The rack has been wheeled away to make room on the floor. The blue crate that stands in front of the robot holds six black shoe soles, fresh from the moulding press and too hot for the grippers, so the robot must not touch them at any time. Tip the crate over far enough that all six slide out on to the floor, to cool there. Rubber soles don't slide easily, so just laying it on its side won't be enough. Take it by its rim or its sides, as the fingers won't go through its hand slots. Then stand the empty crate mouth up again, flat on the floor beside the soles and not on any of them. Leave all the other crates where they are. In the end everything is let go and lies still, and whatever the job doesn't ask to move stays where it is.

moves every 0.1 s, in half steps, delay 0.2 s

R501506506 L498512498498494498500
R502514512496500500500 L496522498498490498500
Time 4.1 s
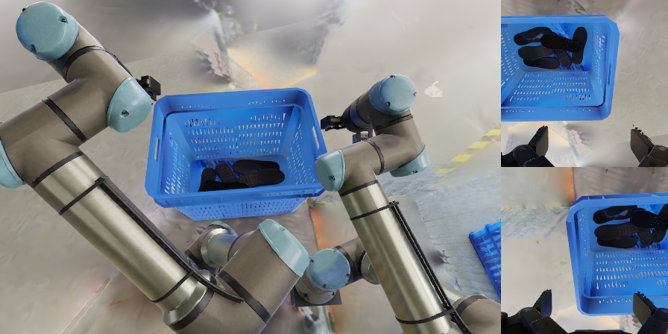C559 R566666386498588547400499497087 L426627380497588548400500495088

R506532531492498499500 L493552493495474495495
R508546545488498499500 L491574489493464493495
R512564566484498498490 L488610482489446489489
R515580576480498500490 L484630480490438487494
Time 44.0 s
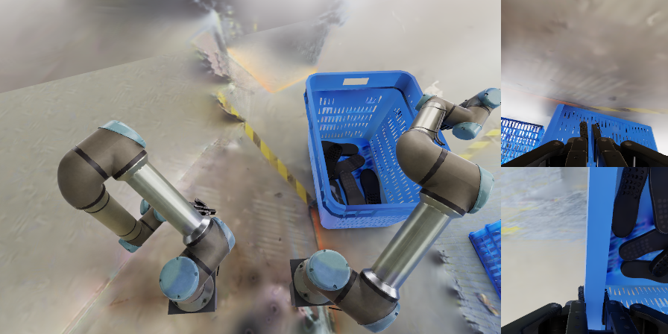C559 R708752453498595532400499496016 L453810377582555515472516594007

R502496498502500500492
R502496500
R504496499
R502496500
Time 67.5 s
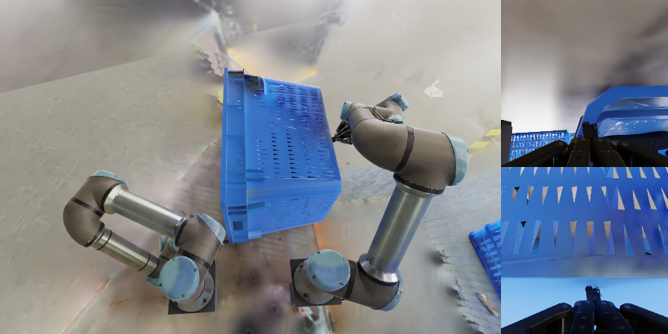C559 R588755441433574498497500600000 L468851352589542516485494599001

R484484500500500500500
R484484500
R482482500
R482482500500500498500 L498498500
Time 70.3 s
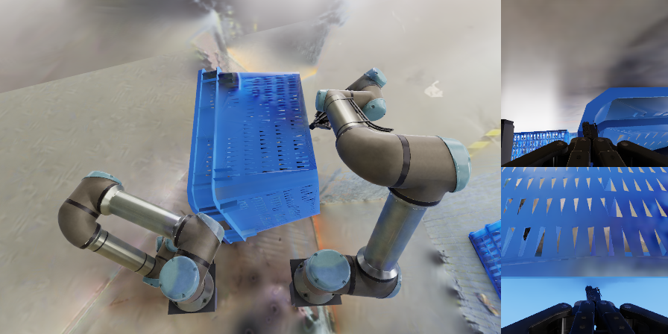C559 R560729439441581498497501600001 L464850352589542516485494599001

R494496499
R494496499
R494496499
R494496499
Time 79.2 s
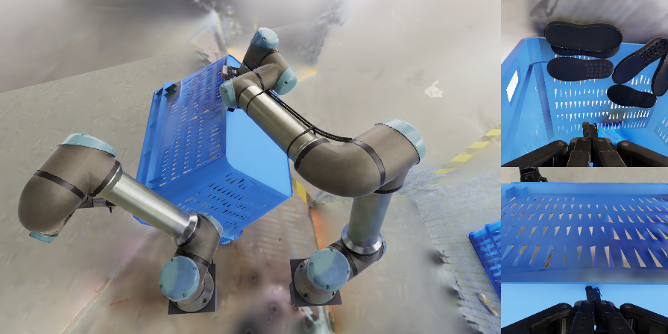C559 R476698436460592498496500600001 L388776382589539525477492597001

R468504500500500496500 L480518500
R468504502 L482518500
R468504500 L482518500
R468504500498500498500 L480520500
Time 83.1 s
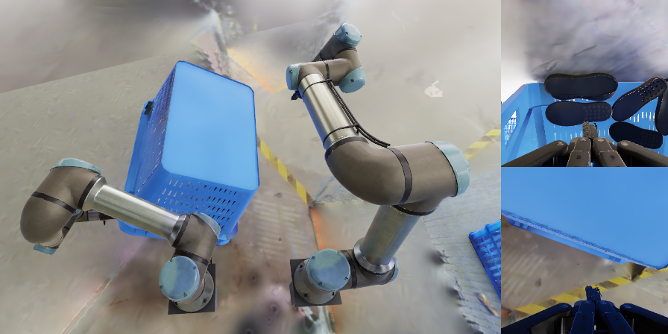C559 R539697449461591513471474592001 L365813382589538525477492597001

L511500505
L511500505
L513500506
L513500506
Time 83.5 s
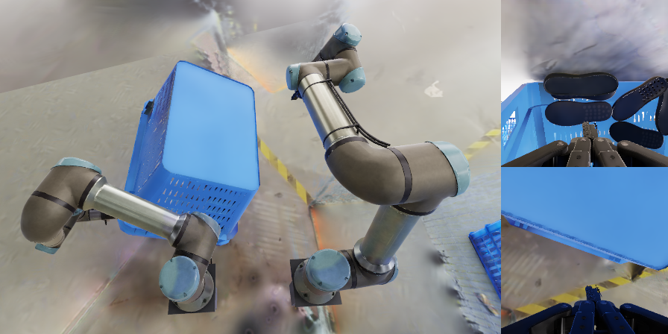C559 R539697449461591513471474592001 L367813383589538525477492597001

L513500506
L511498505
L512498503
L510500501
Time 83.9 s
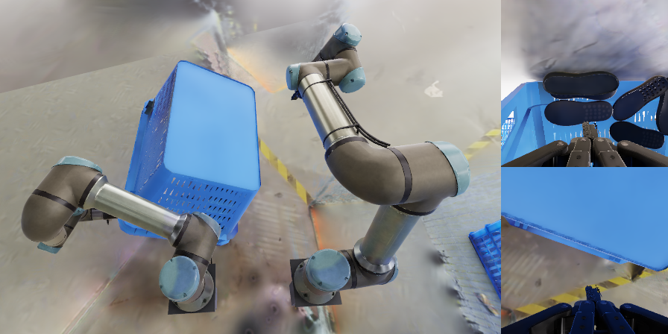C559 R539697449461591513471474592001 L369813383589538525477492597001

L510500497
L511500495
L511500495500498500498
L509502495
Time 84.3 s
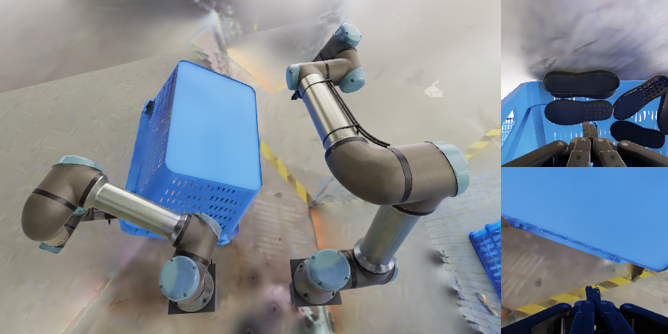C559 R539697449461591513471474592001 L371813383589538525477492597001

L509500495
L511500495500498500498
L511500493
L513500494500496500498
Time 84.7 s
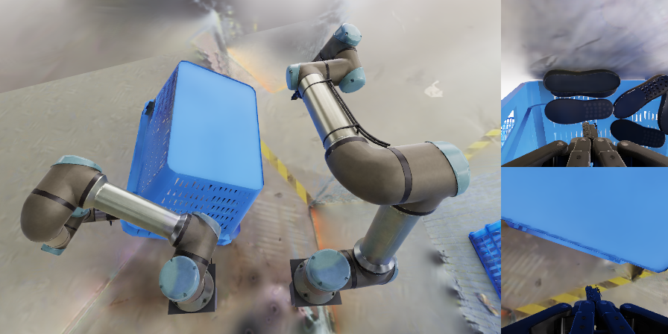C559 R539697449461591513471474592001 L373813382589538525476492597001

L513500494
L513500494500496500498
L513502494
L513500492500496500498
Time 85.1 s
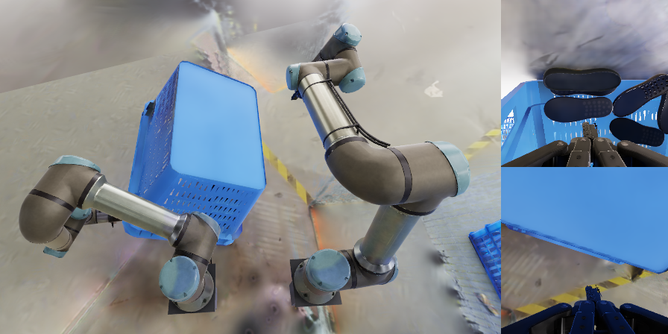C559 R539697449461591513471474592001 L375813380588538527474492596001

L515500492
L515500492500496500498
L515500492
L515500494500496500498
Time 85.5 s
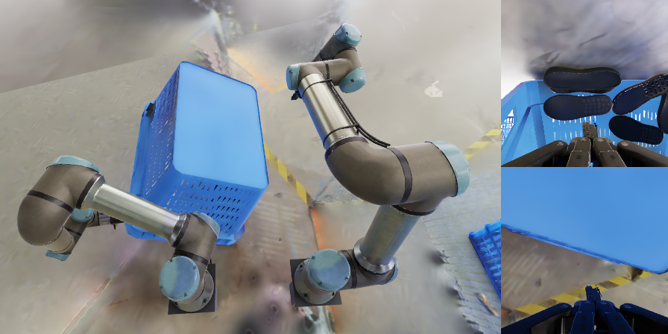C559 R539697449461591513471474592001 L378813379588538529472492596001

L513500494
L513502494
L513500492500498502498
L515500492500496502498
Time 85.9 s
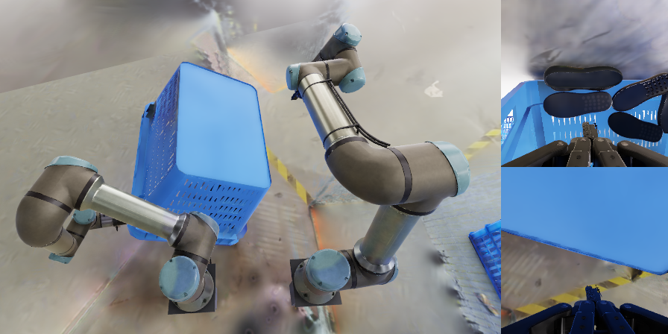C559 R539697449461591513471474592001 L380813377587538530470492595001

L515500492
L515502494
L515500494500498500498
L515500492500496500498
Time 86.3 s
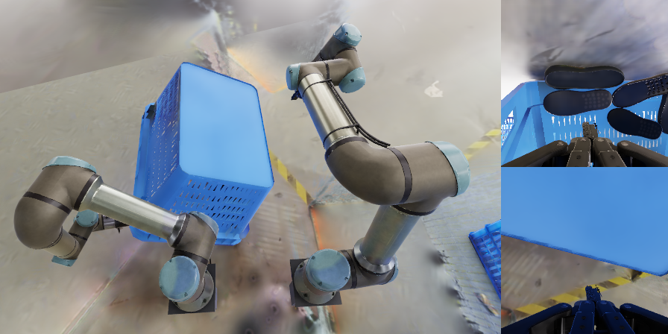C559 R539697449461591513471474592001 L383813376587539532469492595001

L515500492
L515500492500496500498
L515500494
L515500494500496500498
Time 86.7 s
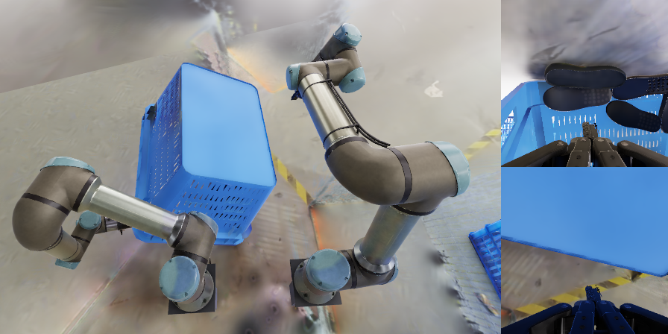C559 R539697449461591513471474592001 L386813374586538533467492594001

L515502494
L517500492500496500498
L517500492
L517500492500496500498
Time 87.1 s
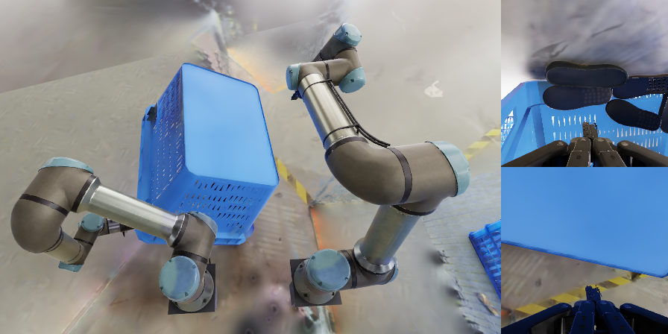C559 R539697449461591513471474592001 L389813373585538535465492593001

L515500494
L517500494500496500498
L517500494
L517502492500496500498
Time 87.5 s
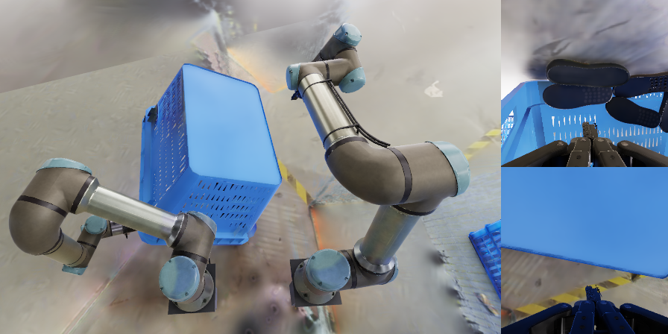C559 R539697449461591513471474592001 L392813371585538537463492593001

L517502492
L517500492500496500498
L517500494
L517500494500496500498
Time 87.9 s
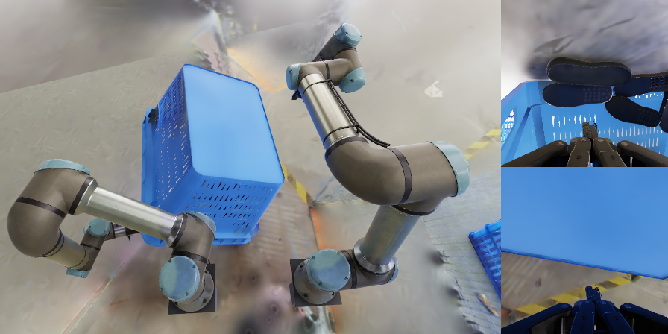C559 R539697449461591513471474592001 L395813370584538538462492592001

L519500494
L519500492500496500498
L519500492500496502498
L517502492
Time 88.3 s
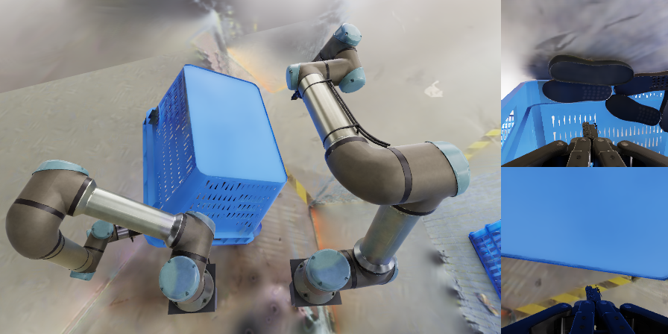C559 R539697449461591513471474592001 L399813369583538540460492591001

L519500494500496500498
L517500494
L519500494500496500498
L519502494
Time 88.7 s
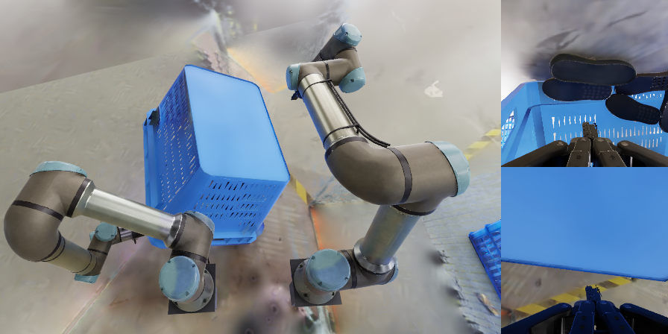C559 R539697449461591513471474592001 L402813367582538542458492590001

L519502494500496500498
L519500494
L519500492500496500498
L521500493500496500498
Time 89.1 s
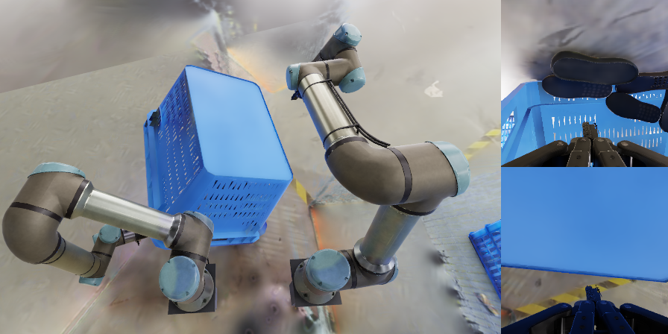C559 R539697449461591513471474592001 L405813366581538543456492589001

L519500494
L519500494500496500498
L519502494
L521502495500496500498
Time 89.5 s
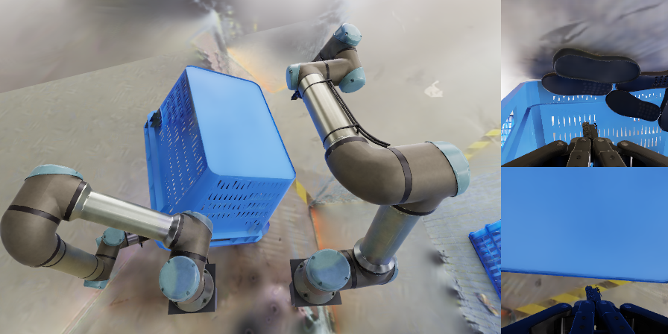C559 R539697449461591513471474592001 L409813365580538545454492588001

L519502494
L519500494500496500498
L515500496
L512502498
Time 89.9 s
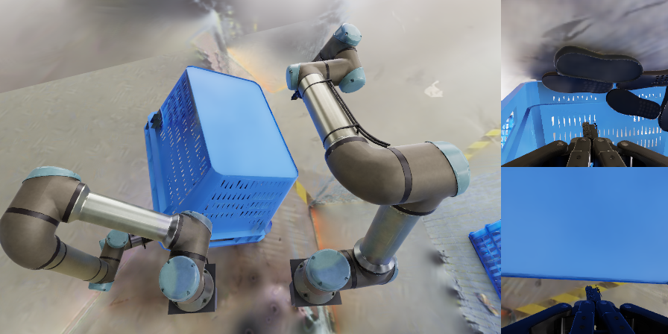C559 R539697449461591513471474592001 L413813364579539547452492587001

L506502499
L504502500
hold
hold
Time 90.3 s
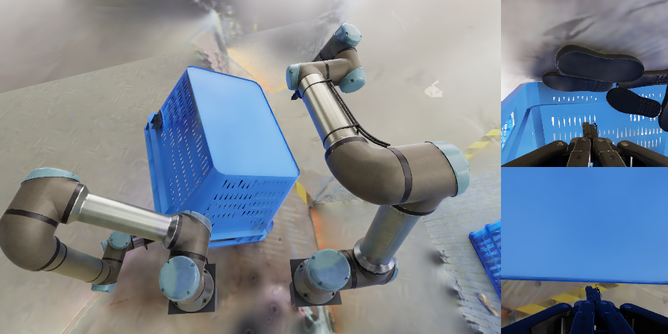C559 R539697449461591513471474592001 L414813363579539548452492587001

L504490500
L506478499500502498498
L512460499
L516452502
L520444504
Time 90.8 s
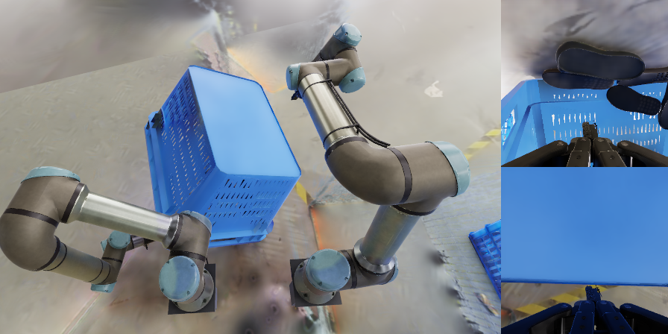C559 R539697449461591513471474592001 L415810363579538547452492587001

L520444504
L520446504
L520446504
L521448507
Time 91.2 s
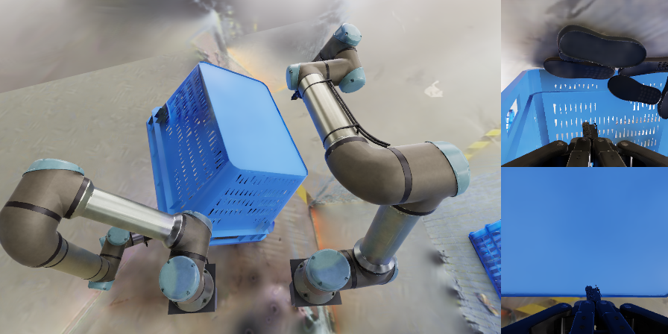C559 R539697449461591513471474592001 L418800364580538547452492587001

L523450509
L519460523
L512468536500498502498
L500478552501496504498
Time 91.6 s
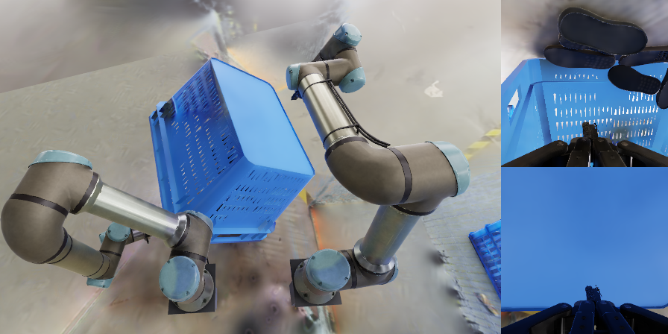C559 R539697449461591513471474592001 L423790365580538547452492587001

L490484561501494504498
L480494576503494504498
L472498583501494504498
L466502593503492504498
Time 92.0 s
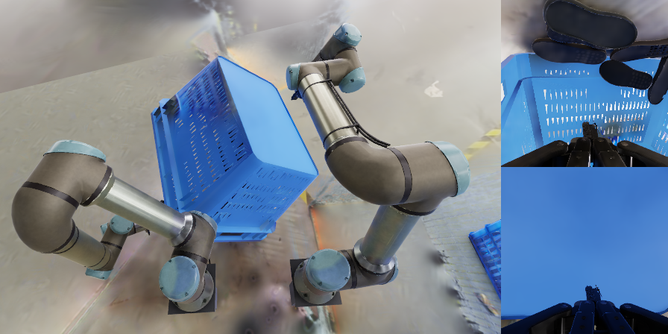C559 R539697449461591513471474592001 L422787376577539550450490586001

L466502595502492502498
L468502597504492502498
L466502597503492504498
L466502597503490504498
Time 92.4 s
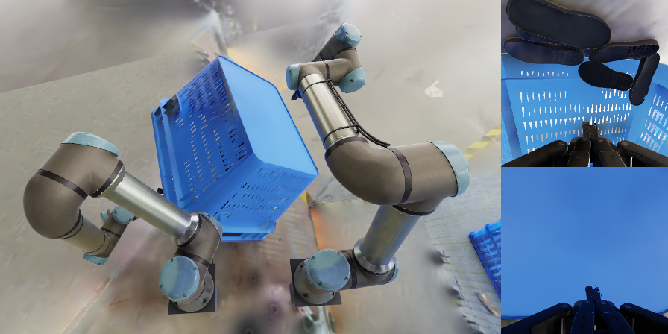C559 R539697449461591513471474592001 L417787391574540554446488583001

L466502599503490504498
L466502599503492504498
L466502599503492504498
L466502597503492504498
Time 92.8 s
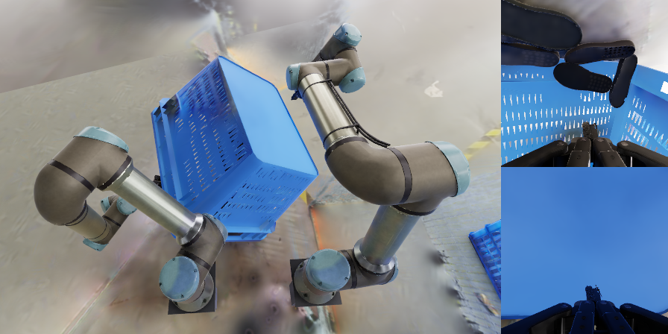C559 R539697449461591513471474592001 L410787408570540559442485580001

L468500597503492504498
L468500597503492504498
L466500597503492504498
L466502597504492502498
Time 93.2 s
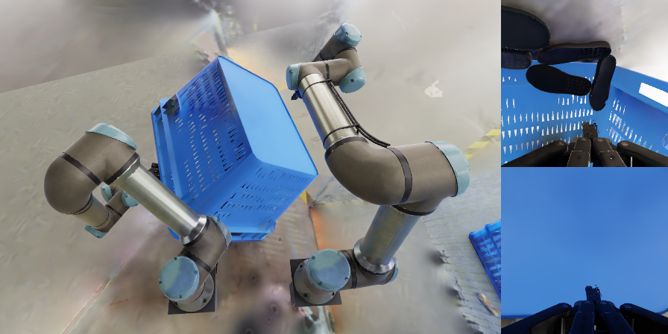C559 R539697449461591513471474592001 L403787428565541564438481576001

L466502599504492502498
L468502597504492502498
L468500597503492504498
L468500597503492504498
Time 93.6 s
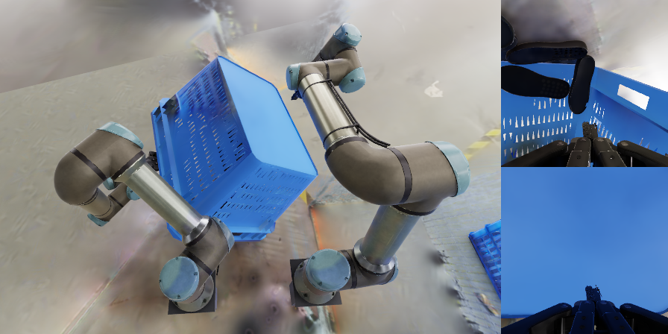C559 R539697449461591513471474592001 L397787444561541567435479572001

L468500597503492504498
L468500593503492504498
L471500589503492504498
L472504577504494502498
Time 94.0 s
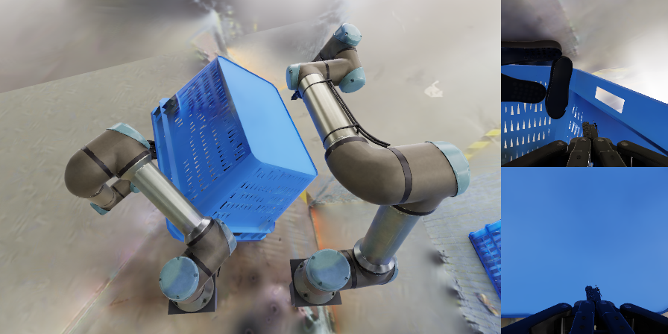C559 R539697449461591513471474592001 L391787461556541572431475568001

L475508567502494502498
L473514553
L472518545502496502498
L469528526
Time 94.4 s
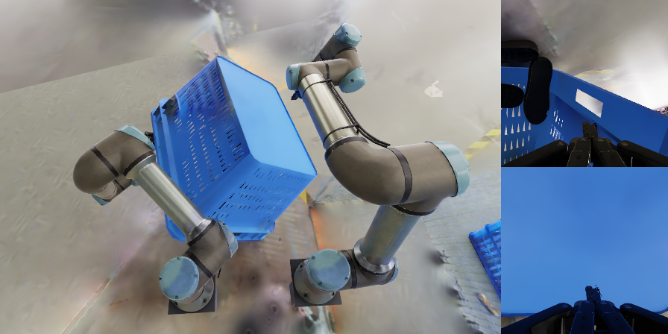C559 R539697449461591513471474592001 L385787475552541575429473565001

L470536514
L469542502
L470544496
L471544492
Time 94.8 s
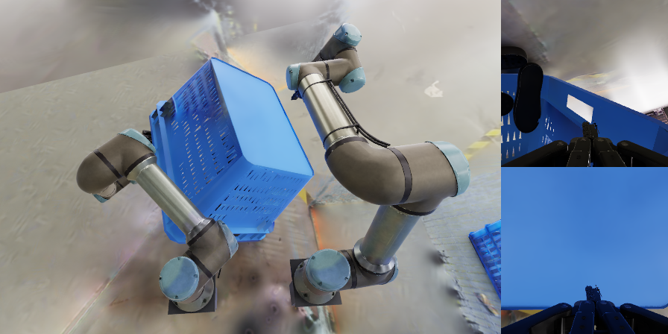C559 R539697449461591513471474592001 L380792480551541575428472564001

L473544491
L473546491
L473546493
L475546493
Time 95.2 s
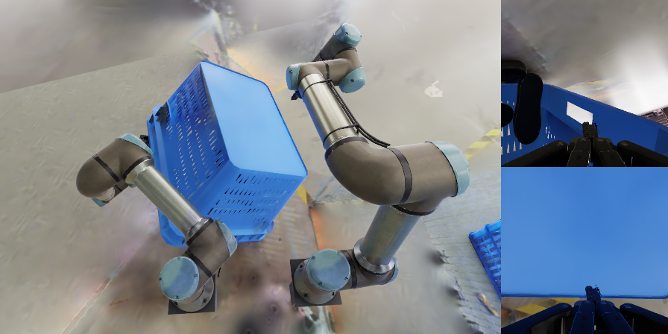C559 R539697449461591513471474592001 L374801478551541575428472564001

L475546493
L477546493
L477548493
L482540496
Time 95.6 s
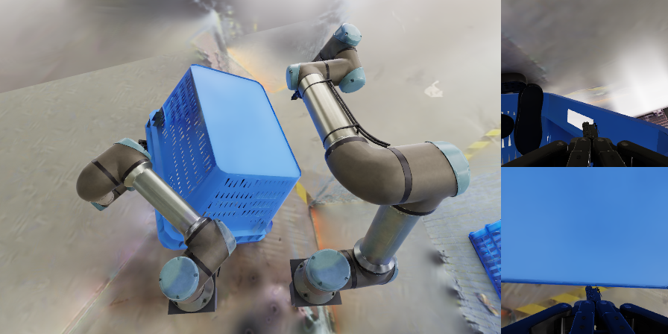C559 R539697449461591513471474592001 L370809477551541575428472564001

L486532496
L494516499
L498508500
hold
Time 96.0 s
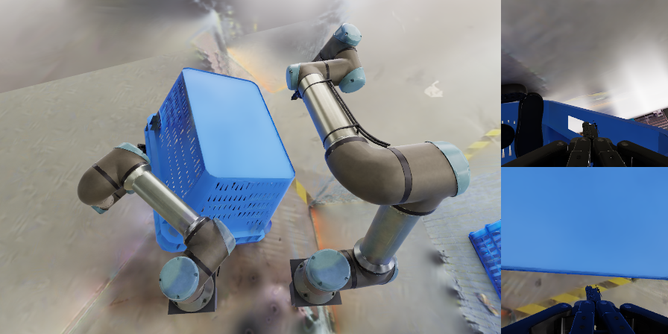C559 R539697449461591513471474592001 L366816476551541575428472564001

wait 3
L502498502
L503498504
L507498507
L509498509
L511498509
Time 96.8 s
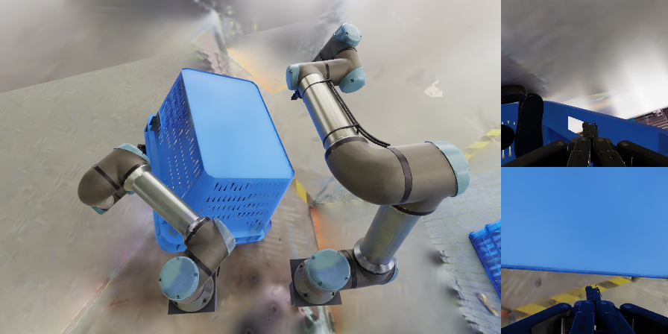C559 R539697449461591513471474592001 L366816476551541576428472564001

L511500509
L511500511
L511500511500502502498
L511498511
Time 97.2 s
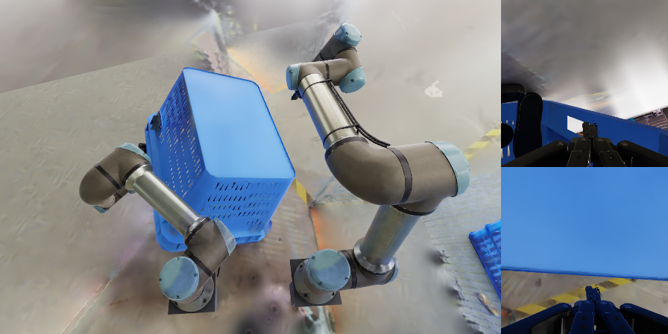C559 R539697449461591513471474592001 L368816477551541576428472564001

L509500509
L507498511500502500498
L507500511
L509500509
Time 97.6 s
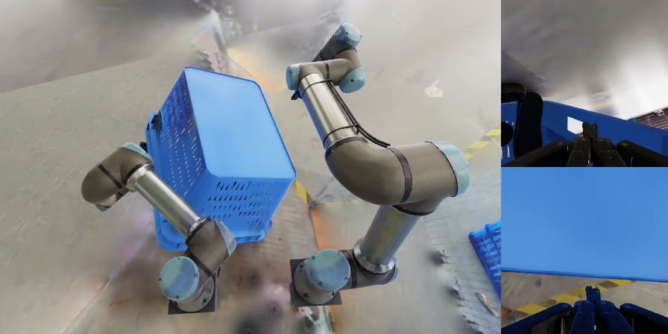C559 R539697449461591513471474592001 L369816479551541575429471564001

L509500509500502500498
L511500509
L511500511500504500498
L511500511
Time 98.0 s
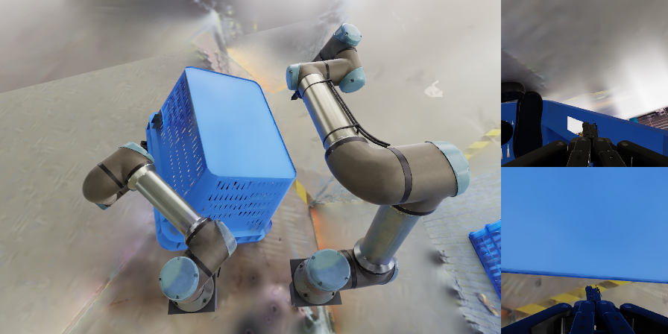C559 R539697449461591513471474592001 L370815481552541575430471565001

L511502511
L511500511
L513500512500504500498
L513500512
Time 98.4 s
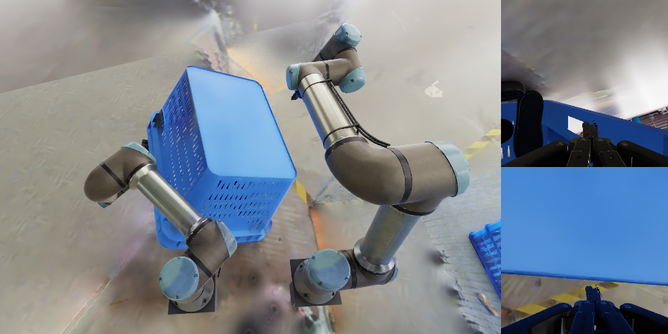C559 R539697449461591513471474592001 L372815483553541574431471566001

L513502512
L511502511
L513502512500502500498
L513502512
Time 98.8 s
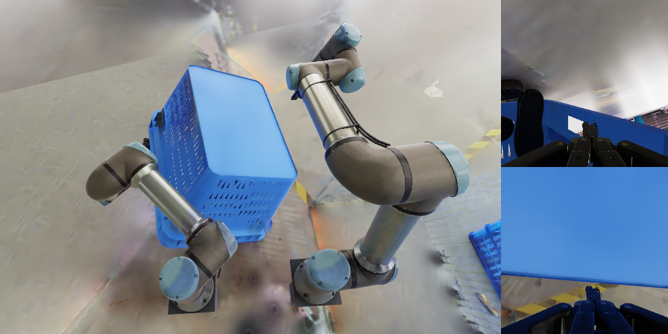C559 R539697449461591513471474592001 L373815485554541573432471567001

L513502512500504500498
L513502512
L513502512
L513500512498502500498
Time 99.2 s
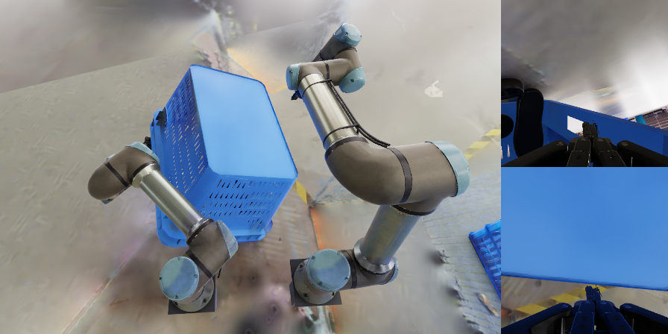C559 R539697449461591513471474592001 L375815487555541573433471568001

L513500510
L511500509500504500498
L511498511
L512500514
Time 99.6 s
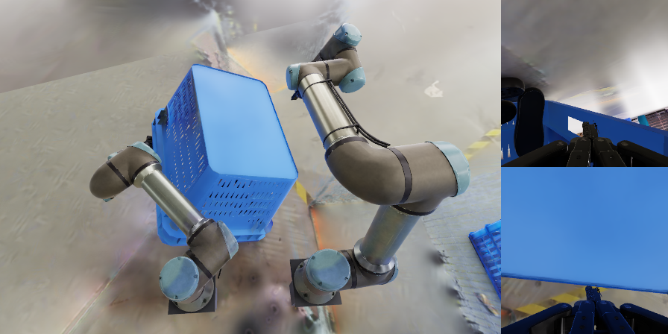C559 R539697449461591513471474592001 L377816488556541572433472569001

L513500512498502500498
L513502512
L513502510500504500498
L513498512
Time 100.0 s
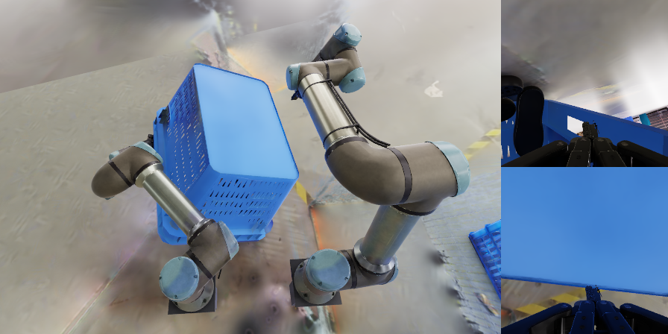C559 R539697449461591513471474592001 L378816490557541571434471570001

L513500512
L513500512498502500498
L513502512
L513502510500504500498
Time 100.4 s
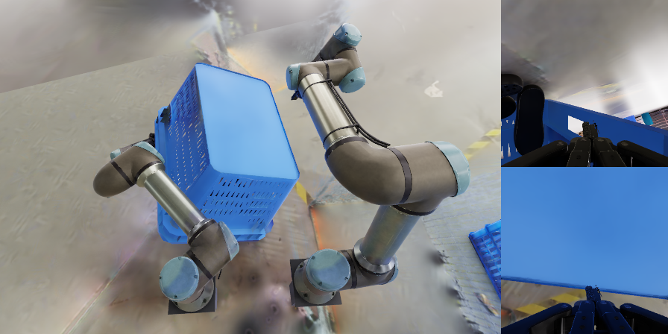C559 R539697449461591513471474592001 L380815492558541570435471570001

L513500512
L513500512
L513500512498502500498
L515500512
